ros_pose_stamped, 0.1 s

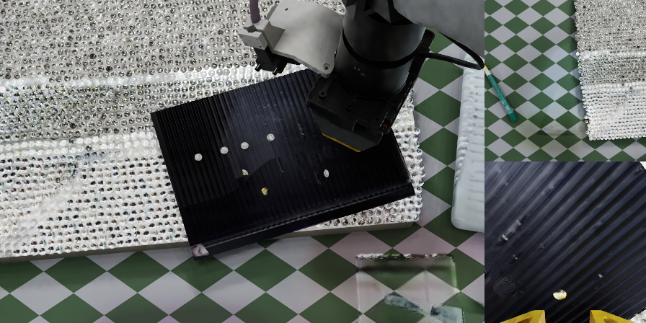R 321 -83 55, -1 3 -100, 88 -47 -2, 20. L 267 278 318, 46 2 -89, 2 -100 -1, 94. Camera 8 5 718, 38 1 -93, 0 -100 -1
right_pose: {position: {x: 0.3209, y: -0.0832, z: 0.0551}, orientation: {x: -0.857, y: -0.515, z: -0.002, w: 0.014}}
right_gripper: {position: 0.0200}
left_pose: {position: {x: 0.2666, y: 0.2785, z: 0.3181}, orientation: {x: -0.972, y: -0.011, z: -0.236, w: 0.006}}
left_gripper: {position: 0.0940}

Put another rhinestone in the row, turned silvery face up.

right_pose: {position: {x: 0.3198, y: -0.0803, z: 0.0540}, orientation: {x: -0.858, y: -0.514, z: -0.004, w: 0.011}}
right_gripper: {position: 0.0196}
left_pose: {position: {x: 0.2666, y: 0.2785, z: 0.3181}, orientation: {x: -0.972, y: -0.010, z: -0.237, w: 0.006}}
